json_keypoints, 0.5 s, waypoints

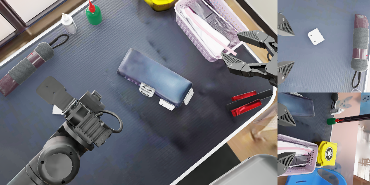R 297 -301 179, 78 21 -59, 28 -96 3, 61. L 389 102 81, 25 7 -97, 27 -96 0, 59. Camera 203 43 960, 16 -10 -98, -55 -83 0
{"right": {"points": [203.2, -326.4, 250.1, 285.2, -262.1, 178.2, 308.1, -339.7, 180.4]}, "left": {"points": [359.3, 93.4, 197.2, 400.2, 64.4, 81.3, 378.8, 140.0, 81.5]}}

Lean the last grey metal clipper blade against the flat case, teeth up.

{"right": {"points": [203.1, -326.4, 250.0, 285.0, -261.7, 178.1, 308.1, -340.0, 180.3]}, "left": {"points": [455.4, 167.0, 184.4, 461.5, 121.6, 66.5, 413.2, 185.3, 66.6]}}
